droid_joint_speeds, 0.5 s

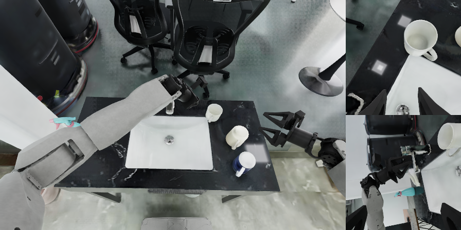R joints 25 -53 -4 110 -132 -36 -1, 476 -297 268, 62 75 -22, -15 -17 -97, 88. L joints 44 27 -63 -84 31 48 22, 639 -53 178, 29 -53 -80, -89 -46 -2, 37. Torso joints -97. Base. Head 0 58. Camera 158 59 819, 53 -2 -85, 0 -100 2

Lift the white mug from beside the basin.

[0.00, 0.00, 0.00, 0.00, 0.00, 0.00, 0.00, 0.00, 0.14, -0.25, -0.15, 0.36, -0.06, -0.10, 0.14, 0.58, 0.000, 0.000, 0.000, -0.002, 0.00, 0.00]
